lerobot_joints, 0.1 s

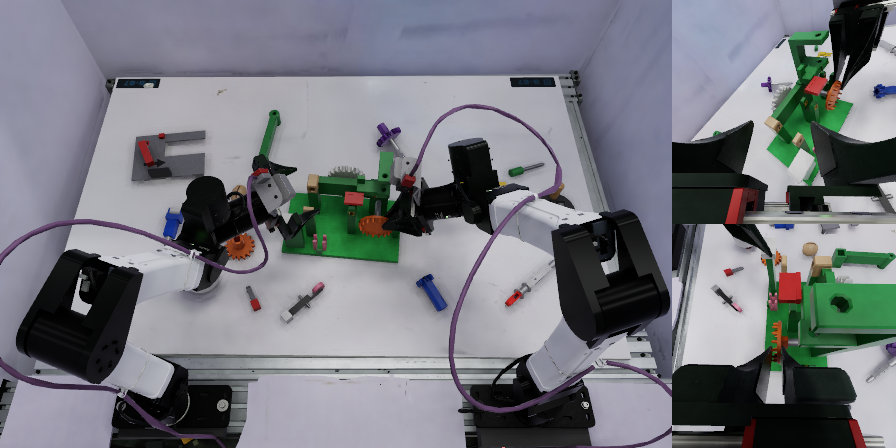R joints 18 95 51 -2 -56 -42, 316 -71 109, 10 91 -41, 99 -12 -1, 13. L joints -21 86 30 50 36 23, 350 81 168, 54 -84 -9, -81 -49 -32, 84. Camera -155 3 955, 48 2 -88, 0 -100 -2
{"right_j1.pos": 17.5, "right_j2.pos": 95.2, "right_j3.pos": 50.8, "right_j4.pos": -2.4, "right_j5.pos": -56.2, "right_j6.pos": -41.9, "right_grip.pos": 15, "left_j1.pos": -20.9, "left_j2.pos": 85.7, "left_j3.pos": 29.8, "left_j4.pos": 49.6, "left_j5.pos": 36.1, "left_j6.pos": 23.1, "left_grip.pos": 100}

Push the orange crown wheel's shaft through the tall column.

{"right_j1.pos": 17.5, "right_j2.pos": 95.6, "right_j3.pos": 51.9, "right_j4.pos": -2.9, "right_j5.pos": -56.2, "right_j6.pos": -42.1, "right_grip.pos": 0, "left_j1.pos": -20.9, "left_j2.pos": 85.7, "left_j3.pos": 29.8, "left_j4.pos": 49.6, "left_j5.pos": 36.1, "left_j6.pos": 23.1, "left_grip.pos": 100}
